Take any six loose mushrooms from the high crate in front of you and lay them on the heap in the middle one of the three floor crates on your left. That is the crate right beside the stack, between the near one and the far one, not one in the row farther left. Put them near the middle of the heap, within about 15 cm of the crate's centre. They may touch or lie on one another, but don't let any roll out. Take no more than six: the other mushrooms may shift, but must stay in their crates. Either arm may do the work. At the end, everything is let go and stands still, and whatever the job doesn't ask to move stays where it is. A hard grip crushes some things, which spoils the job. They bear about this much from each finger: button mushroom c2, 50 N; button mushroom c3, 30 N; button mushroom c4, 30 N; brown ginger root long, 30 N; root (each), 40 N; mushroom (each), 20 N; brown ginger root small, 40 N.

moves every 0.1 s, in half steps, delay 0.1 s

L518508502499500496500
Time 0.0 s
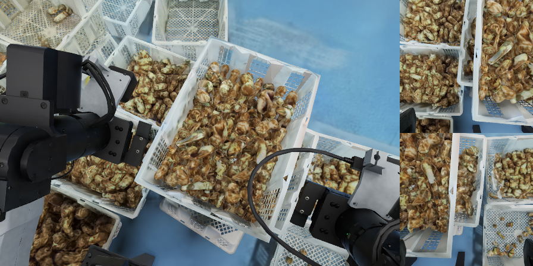C569 R557611258517588544593500464098 L469608298516586549594501467098

L535514502498500494500
L557524505494500489495
L570528506489496487495
L557524505490494489495
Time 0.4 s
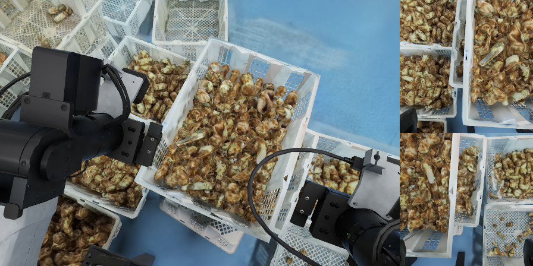C569 R557611258517588544593500464098 L476611298520586547594497466095

L560528506486490490495
L564528507487488492495
L574532509484486491495
L574534509483484493495
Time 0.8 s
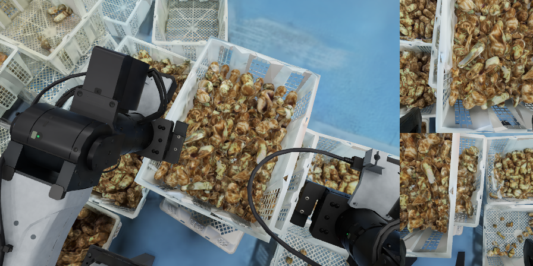C569 R557611258517588544593500464098 L489616299524589539594489468088

L576534509482482496495
L576528511483482495495
L578520516488482496495
L579512518492482496495
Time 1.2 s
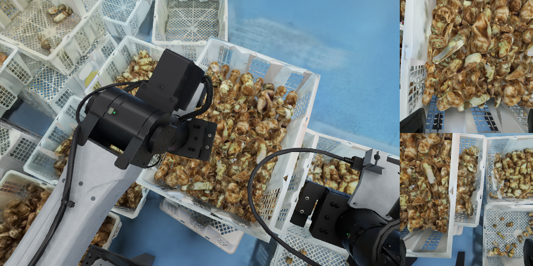C569 R557611258517588544593500464098 L501626299521594527596486475081

L579510518492482496495
L579512518493482498495
L581516517493482498495
L579518514492484501495
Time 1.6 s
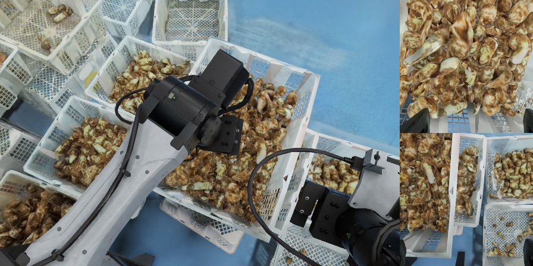C569 R557611258517588544593500464098 L514631301519596522597485482074

L577522513492484503495
L578524514494482502495
L575524513494482502495
L571530515493482505495
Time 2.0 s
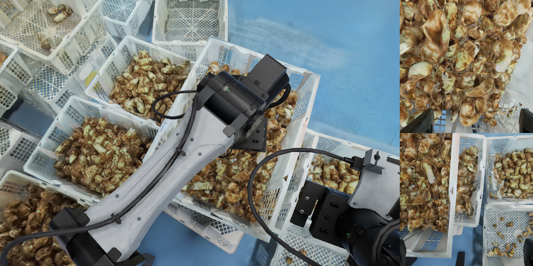C569 R557611258517588544593500464098 L527638302515597516598486489067

L569536515493484505495
L565536515495486504495
L544522510497488503495
L535518509499492503495
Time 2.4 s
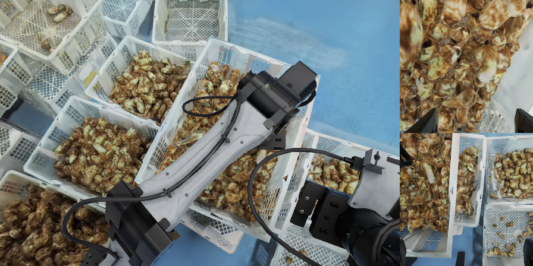C569 R557611258517588544593500464098 L537646303510599511599490496060

L529516511501492504495
L529522511501494504495
L526524508501496504495
L522518507501498504495
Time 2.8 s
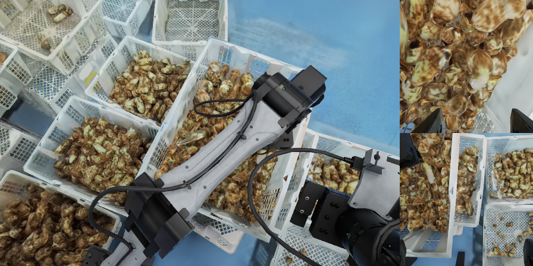C569 R557611258517588544593500464098 L540650304508599510600492499054

L516510509
L513508508
L511510507
L513514506503500501500
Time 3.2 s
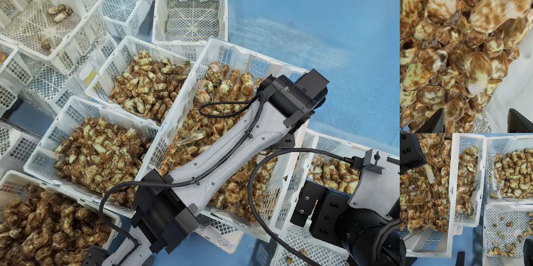C569 R557611258517588544593500464098 L541653305508599509600492500051

L510520505
L508520504
L508514504
L507508502
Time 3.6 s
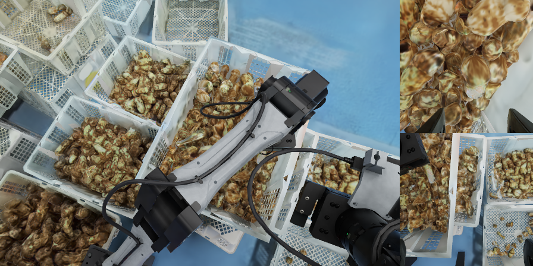C569 R557611258517588544593500464098 L542654305507599509600493500051

L505506502
L505506502
L505506502
L505506502
L503506503
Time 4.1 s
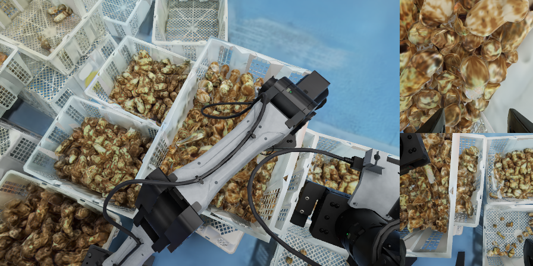C569 R557611258517588544593500464098 L542655305506599509600494500051

L503502503
L501496502
hold
hold
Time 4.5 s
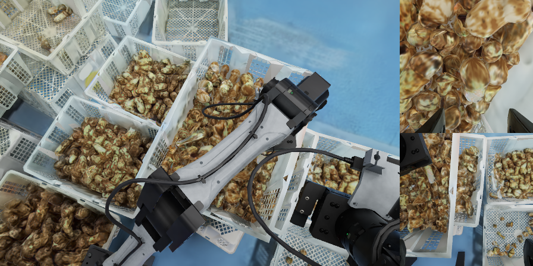C569 R557611258517588544593500464098 L542656305506599509600494500051

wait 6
L505512502498500501500
L510526503497500503500
L512544504492500507500
L512554504491500510500
L509550501490498512500
L504538499493498509500
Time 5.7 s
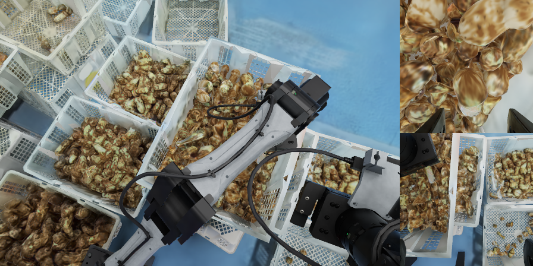C569 R557611258517588544593500464098 L544664306501600506600499500051

L504528501
L499522498
L497526499
L491526493496500506500
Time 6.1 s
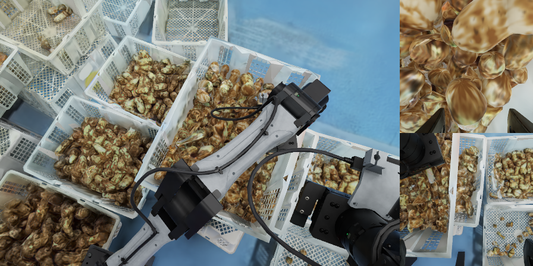C569 R557611258517588544593500464098 L546667307501600505600499500051

L492522495
L494524494
L494528494
L491522493497500503495
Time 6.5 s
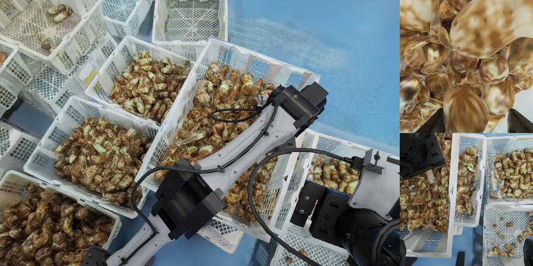C569 R557611258517588544593500464098 L546670307501600505600499500051

L491514493497500503495
L489506493497500503495
L492500495499500503495
L492500495499500503495
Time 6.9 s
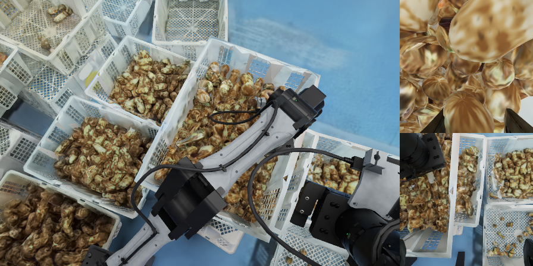C569 R557611258517588544593500464098 L546672307500600505600500500043

L494500494498500501495
L494498496498500501495
L497492497500500500495
L499490498499500498495
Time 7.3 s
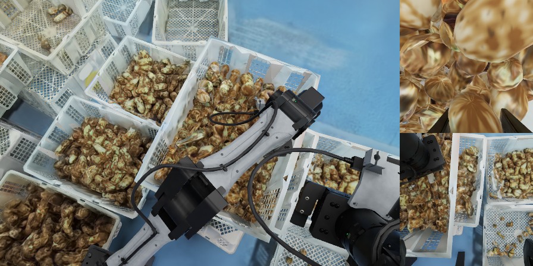C569 R557611258517588544593500464098 L545673306499600504600501500037

L500490500499500498495
L500490500499500498495
L500490500501500497495
L503490501501500497495
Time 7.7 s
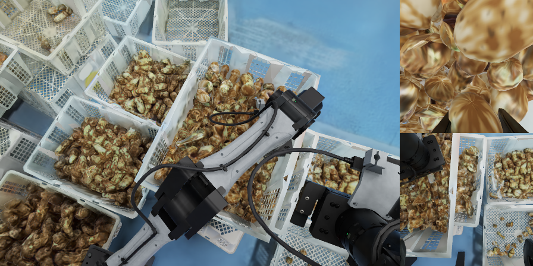C569 R557611258517588544593500464098 L545673306499600504600501500034

L499492498499500498508
L500492500
L503492501
L503494501
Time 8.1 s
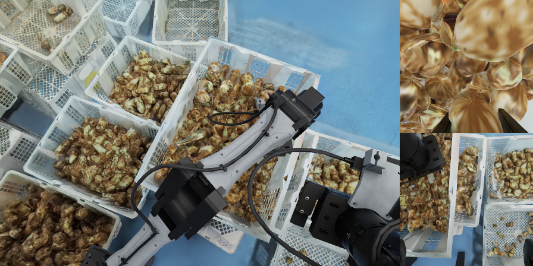C569 R557611258517588544593500464098 L545672306499600504600501500034

L503496501
L503496501
L501496502
hold
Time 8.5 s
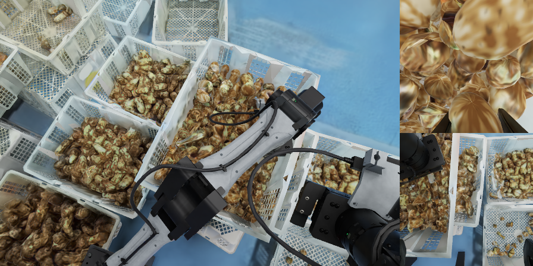C569 R557611258517588544593500464098 L545672306500600504600500500034

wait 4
L503482501503500497500
L503464501504500494500
L497436503511500490500
L494414506514500484500
L462408512511500490500
L434418518508500497500
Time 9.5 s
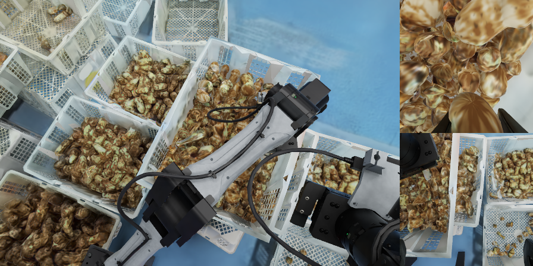C569 R557611258517588544593500464098 L545657306508599511600492500034

L412454528
L407482536
L411500530498500507500
L413510525497502510500
